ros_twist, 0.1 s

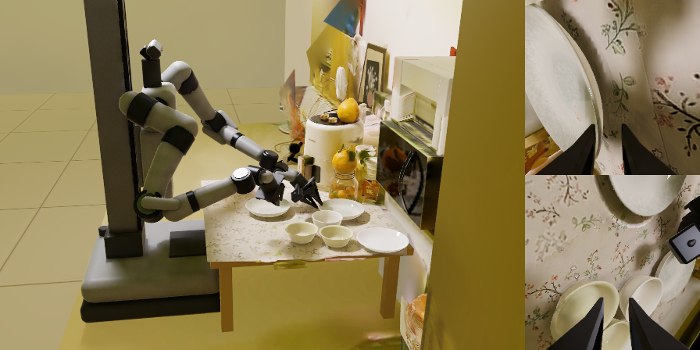R 383 -167 125, 40 44 -80, 54 60 60, 20. L 567 7 29, 62 -28 -73, -65 32 -69, 20. Camera 104 -1805 825, 13 93 -34, 99 -14 0

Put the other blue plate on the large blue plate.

right_twist: {linear: {x: 0.000, y: 0.000, z: 0.000}, angular: {x: 0.00, y: 0.00, z: 0.00}}
right_gripper: {position: 0.021}
left_twist: {linear: {x: 0.025, y: -0.007, z: -0.020}, angular: {x: 0.00, y: 0.00, z: 0.00}}
left_gripper: {position: 0.021}
